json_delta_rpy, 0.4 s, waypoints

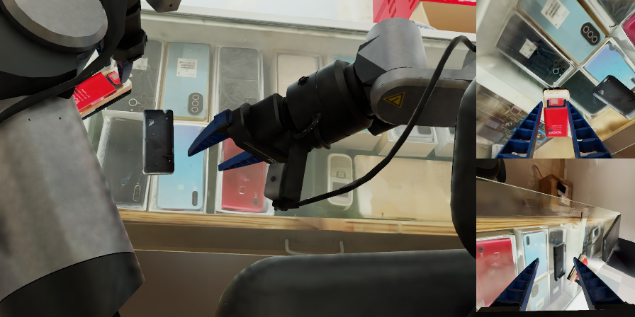R 340 128 67, 0 69 -72, 0 72 69, 59. L 512 269 45, 0 1 -100, -80 -60 -1, 38. Camera -14 188 690, 49 -14 -86, -7 -99 12

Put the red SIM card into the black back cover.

{"right": {"position": {"x": -20.1, "y": -28.4, "z": 5.9}, "rotation": {"roll": 11.0, "pitch": 0.0, "yaw": -0.1}, "grip": 0.59}, "left": {"position": {"x": -2.5, "y": -0.1, "z": -9.0}, "rotation": {"roll": 0.0, "pitch": 0.5, "yaw": -0.3}}}
